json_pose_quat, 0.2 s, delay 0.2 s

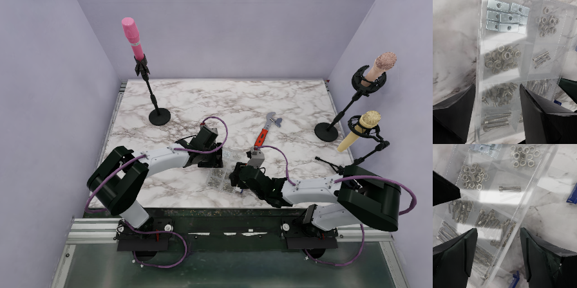R 203 -47 31, 73 35 -58, 14 -91 -38, 49. L 252 40 35, 36 -41 -84, -20 -91 36, 52. Camera -118 45 840, 50 -1 -86, -1 -100 1
{"right": {"position": [0.203, -0.047, 0.031], "rotation": [0.207, -0.890, 0.017, -0.406], "gripper": 0.049}, "left": {"position": [0.252, 0.040, 0.035], "rotation": [0.202, 0.956, -0.062, 0.202], "gripper": 0.052}}

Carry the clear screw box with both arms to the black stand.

{"right": {"position": [0.205, -0.037, 0.042], "rotation": [0.222, -0.883, 0.021, -0.413]}, "left": {"position": [0.256, 0.033, 0.042], "rotation": [0.212, 0.953, -0.057, 0.209]}}
